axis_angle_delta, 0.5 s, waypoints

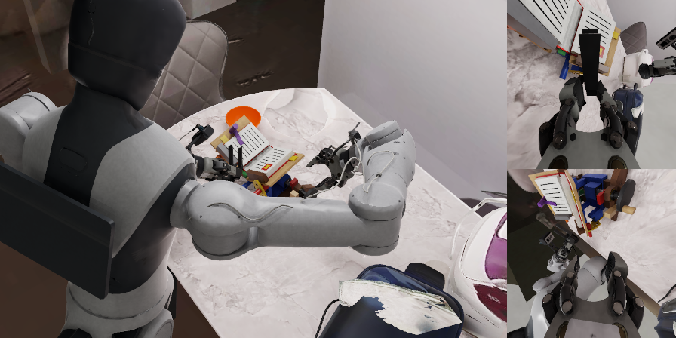R 431 -247 218, -4 70 -71, -24 -70 -68, 51. L 377 -39 159, 64 -57 -51, 2 -65 76, 18. Camera -613 -669 1398, 60 35 -72, 50 -87 0

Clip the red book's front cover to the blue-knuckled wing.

right position: -0.2 -7.8 0.0; rotation: 0.10 0.48 -0.87 20.0; gripper: 5.2
left position: 0.0 0.0 0.0; rotation: 0.64 0.72 0.29 0.1; gripper: 0.0
